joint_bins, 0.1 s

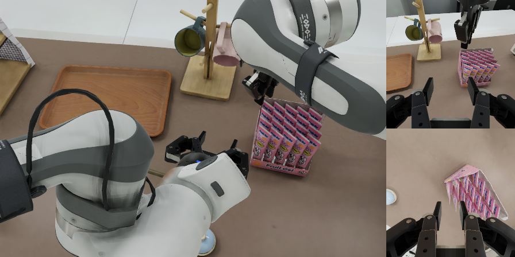R joints 65 12 -36 -91 5 100 -19, 518 -89 260, -1 -2 -100, 75 -66 1, 30. L joints -42 -29 -22 -142 65 147 -96, 353 1 309, 85 -20 -49, -22 -98 2, 58. Camera 2 2 851, 57 7 -82, 12 -99 -1

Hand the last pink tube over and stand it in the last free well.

128 128 128 128 128 128 128 88 128 128 128 128 128 128 128 170
